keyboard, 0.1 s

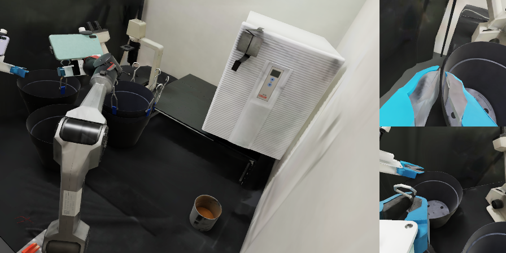R -328 479 864, -61 44 66, 71 -6 70, 5. L -536 600 1006, 27 46 84, 96 -19 -20, 1. Camera 775, 16 55 82, 96 -28 0

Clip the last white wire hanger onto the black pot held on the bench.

R> x5 L> x1
